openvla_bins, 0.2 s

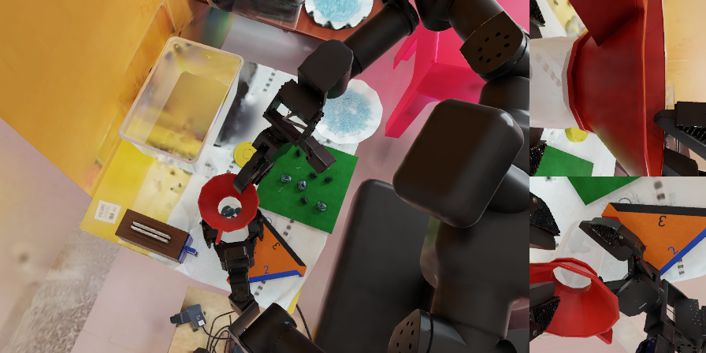R -42 20 1223, -45 68 57, -53 31 -79, 33. L -85 70 1320, -15 -85 50, 99 -14 5, 71. Camera 1317, 0 -31 -95

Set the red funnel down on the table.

128 128 128 128 128 128 0 128 128 128 128 128 128 91
